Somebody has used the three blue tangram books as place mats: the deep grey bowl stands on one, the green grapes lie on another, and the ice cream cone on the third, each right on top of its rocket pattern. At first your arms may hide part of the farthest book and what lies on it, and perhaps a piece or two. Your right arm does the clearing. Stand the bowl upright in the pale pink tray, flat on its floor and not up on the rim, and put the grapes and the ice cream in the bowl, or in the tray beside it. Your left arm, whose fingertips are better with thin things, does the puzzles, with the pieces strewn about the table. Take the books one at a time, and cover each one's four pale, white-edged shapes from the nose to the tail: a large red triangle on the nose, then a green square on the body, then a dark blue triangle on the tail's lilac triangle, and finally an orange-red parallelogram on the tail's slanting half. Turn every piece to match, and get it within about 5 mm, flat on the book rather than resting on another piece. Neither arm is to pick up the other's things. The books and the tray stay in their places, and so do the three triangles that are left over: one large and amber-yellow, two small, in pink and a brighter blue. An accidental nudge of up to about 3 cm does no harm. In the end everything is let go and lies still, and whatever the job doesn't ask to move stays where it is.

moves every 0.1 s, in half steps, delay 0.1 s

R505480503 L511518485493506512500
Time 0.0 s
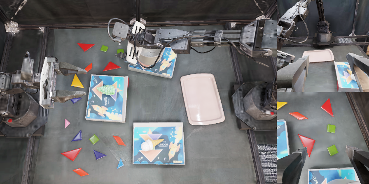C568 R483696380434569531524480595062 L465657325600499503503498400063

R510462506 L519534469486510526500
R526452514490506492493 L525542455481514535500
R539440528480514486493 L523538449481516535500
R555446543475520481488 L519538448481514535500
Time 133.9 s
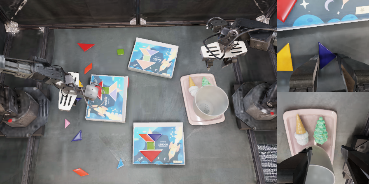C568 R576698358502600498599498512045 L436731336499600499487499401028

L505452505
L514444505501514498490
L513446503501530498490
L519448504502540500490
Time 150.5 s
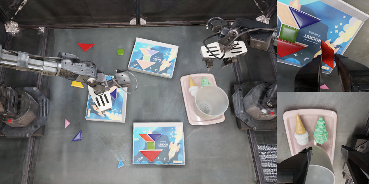C568 R576698358502600498599498512045 L470715330505600492544491411020

L537490580495468497490
L535498570495470497490
L528506559495474497490
L525508547495476497490
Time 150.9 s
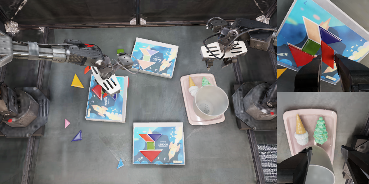C568 R576698358502600498599498512045 L474717342506599490559488420020

L524506540497480497490
L522502532499484496490
L520502522499490496490
L515504513499496496490
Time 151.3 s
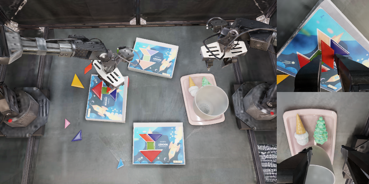C568 R576698358502600498599498512045 L476720348506599489566488426020

L512506507
L514506507
L510506508
L510508508
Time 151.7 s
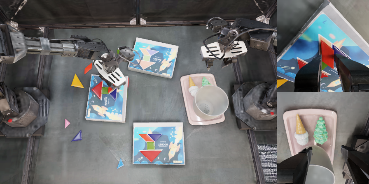C568 R576698358502600498599498512045 L477722348507599489567487427020

L508504506
L505500503
L503494503
L503494503
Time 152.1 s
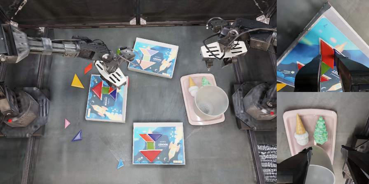C568 R576698358502600498599498512045 L477723349507599489567487427020

L503494503
L502494501
L502494501
L502494501
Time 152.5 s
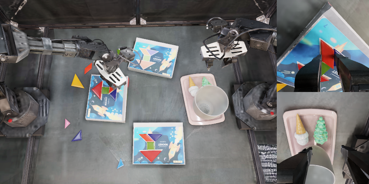C568 R576698358502600498599498512045 L477723349507599489567487427020

L502494501
L502494501
L502494501
L502494501
L504494501
L504496501
L504498501
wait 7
L500502502500502500490
L501504504502506500490
L501506504
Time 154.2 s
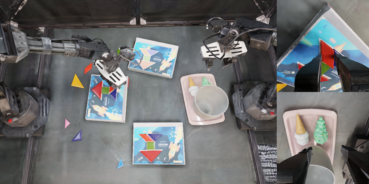C568 R576698358502600498599498512045 L478723349508599489566486426020

L499508502
L496508501
L498508500
L496508501
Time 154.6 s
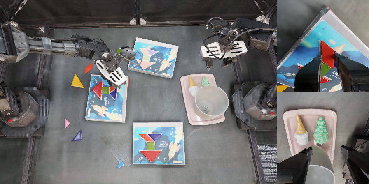C568 R576698358502600498599498512045 L478723350509599490565486425020

L496508499
L496508499
L496506499
L496506499
L496506499
L496506499
L496504499
L498504499
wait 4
L498500500500500500514
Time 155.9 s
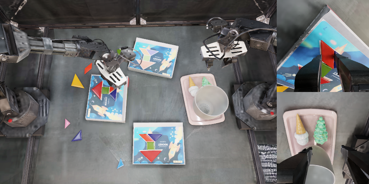C568 R576698358502600498599498512045 L478724349508599489565487425020

L498500500500500500507
hold
hold
hold
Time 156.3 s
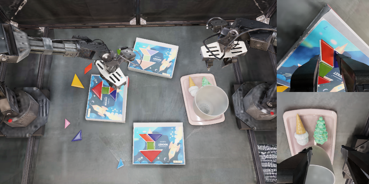C568 R576698358502600498599498512045 L478724349508599489565487425027

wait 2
L502494501
L502488501
L501468504
L500448510
L490444535503510495512
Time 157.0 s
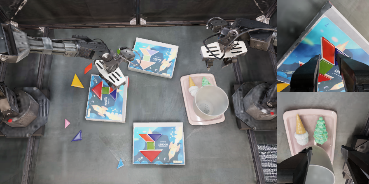C568 R576698358502600498599498512045 L476721350506599489565487425027

L476452557505520495512
L471462562507522496507
L470472566507524496513
L466480565508526498513
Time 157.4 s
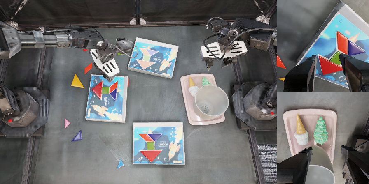C568 R576698358502600498599498512045 L470717359505599490553489416042

L461484573508526498507
L477486551505514497500
L476488549503514497513
L472488556506520499513
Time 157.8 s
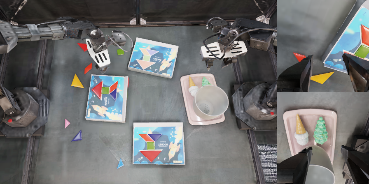C568 R576698358502600498599498512045 L465716368504600492543491410052

L462488568506526499507
L458488575506524499500
L460488575506524499500
L462488575506524501500
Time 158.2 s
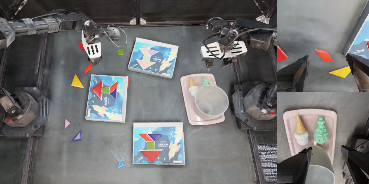C568 R576698358502600498599498512045 L457716379503600493528493404061

L462492575506526501500
L460496573506526501500
L460498573504524501500
L475498551504514501500
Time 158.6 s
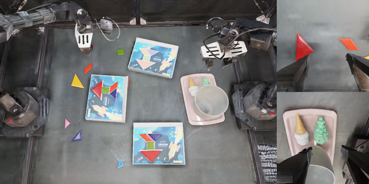C568 R576698358502600498599498512045 L448715393501600496508496400061

L484514537504514501500
L492528528504518501500
L492534528502518501500
L489532525502514500500
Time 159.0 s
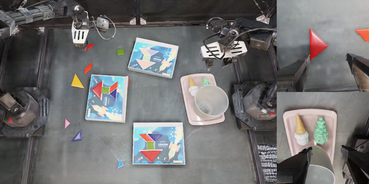C568 R576698358502600498599498512045 L445719398499600498498498400061

L492526520500512500500
L496524511500506500500
L501522504
L502520500
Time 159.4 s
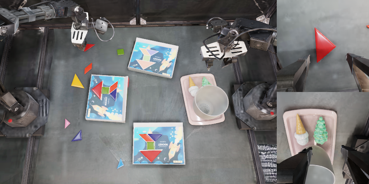C568 R576698358502600498599498512045 L443723401500600499493499400061

L501520498
L501520498
L501518498
L501514498
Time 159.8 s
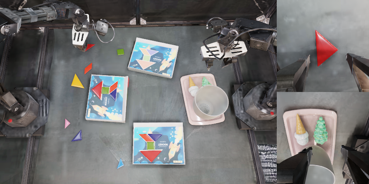C568 R576698358502600498599498512045 L443726401500600499493499400061

L501510498
L500504498
L499504496
L499502496
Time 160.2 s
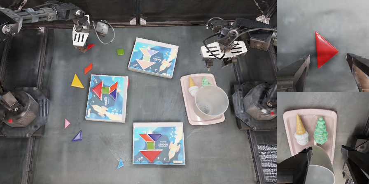C568 R576698358502600498599498512045 L443727401500600499493499400061

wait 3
L500510498500502500500
L500516502500504500500
L500518500
L500516502
L498514500
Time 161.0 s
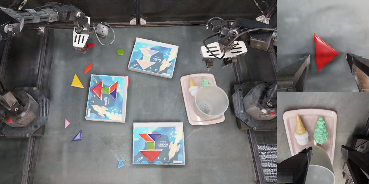C568 R576698358502600498599498512045 L443730401499600499491499400061

L498512500
L498508500
L500506500
L500504500
